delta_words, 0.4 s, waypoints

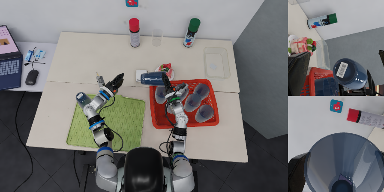R 103 794 438, -32 -10 94, 17 97 16, 76. L -105 807 442, 64 -1 77, 16 -98 -14, 81. Camera 1015, 0 92 39, 100 0 0

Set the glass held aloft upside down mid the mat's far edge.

R left 32 up 6 away 10 tipnear 1 tipleft 6 close 16 L right 28 up 14 cw 2 tipright 6 open 1
